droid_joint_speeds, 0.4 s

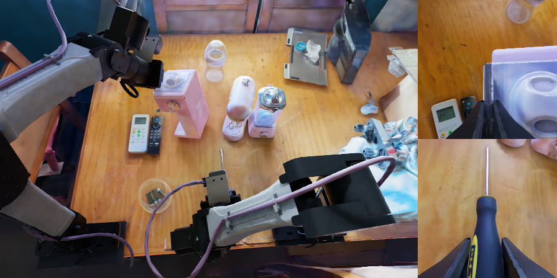R joints 95 105 49 -55 43 93, 96 -83 53, 70 -20 -69, 5 -95 32, 27. L joints -27 96 80 -39 2 -12, 385 95 199, 48 -29 -83, -30 -94 15, 7. Camera -78 -3 716, 46 -6 -89, -6 -100 4

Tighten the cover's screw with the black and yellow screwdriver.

[0.04, 0.30, -0.07, 0.26, 0.07, 0.06, 1.00, -0.24, 0.63, 0.84, -0.50, -0.60, -0.32, 1.00]
